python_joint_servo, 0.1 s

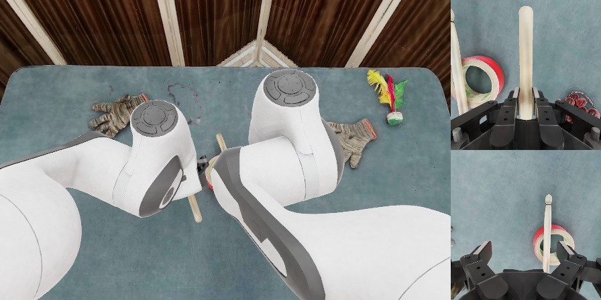R joints 11 -2 9 -138 -1 137 132, 462 -92 179, 1 -2 -100, -40 92 -2, 85. L joints -4 3 -15 -145 0 150 91, 440 93 114, 2 -2 -100, -41 91 -3, 16. Camera 218 -18 852, 38 2 -92, 8 -100 1
right.servo_j([0.187, -0.028, 0.150, -2.406, -0.021, 2.388, 2.296])
right.gripper.move(0.085)
left.servo_j([-0.063, 0.051, -0.270, -2.533, 0.002, 2.612, 1.593])
left.gripper.move(0.016)

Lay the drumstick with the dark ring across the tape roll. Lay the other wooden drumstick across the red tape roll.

right.servo_j([0.174, -0.204, 0.115, -2.518, 0.035, 2.312, 2.189])
left.servo_j([-0.106, 0.141, -0.284, -2.404, 0.072, 2.536, 1.471])
left.gripper.move(0.000)
